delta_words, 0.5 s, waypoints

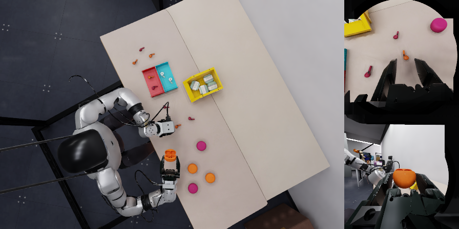R -7 867 -107, 3 -26 97, 100 -4 -4, 49. L 3 1029 26, 69 71 12, 14 4 -99, 40. Camera 1077, 0 100 8, 100 0 0

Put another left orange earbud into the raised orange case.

R right 2 up 2 near 3 tipaway 0 close 43 L right 3 down 8 near 3 tipnear 2 ccw 4 open 1
